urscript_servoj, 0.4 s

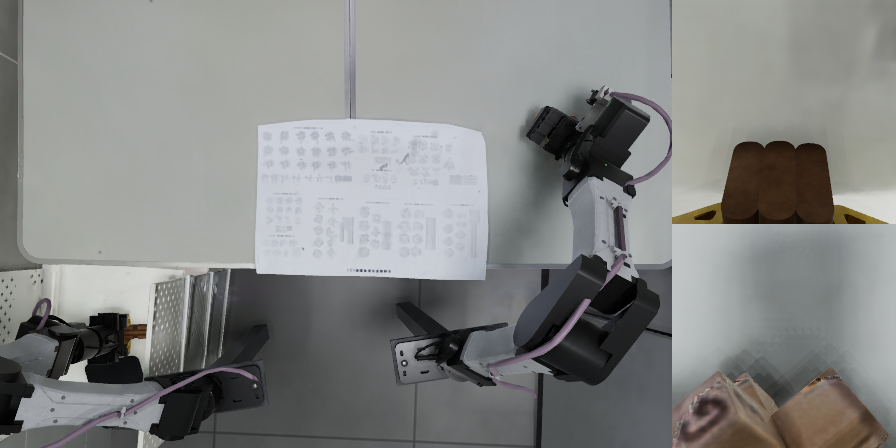R joints -37 107 63 -15 0 1, 351 -479 37, 41 -29 -86, -60 -80 -1, 92. L joints 64 139 46 -4 3 -19, 105 428 -193, -2 -14 -99, 99 -12 -1, 28. Camera 217 -45 990, 4 -1 -100, -15 -99 0
servoj([-0.6380, 1.8737, 1.0940, -0.2693, 0.0038, 0.0114]) # right
rq_move(5) # right
servoj([1.1222, 2.4293, 0.7961, -0.0690, 0.0503, -0.3251]) # left
rq_move(179) # left

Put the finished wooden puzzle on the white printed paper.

rq_move(4) # right
servoj([1.1234, 2.4286, 0.7856, -0.0668, 0.0512, -0.3244]) # left
rq_move(210) # left
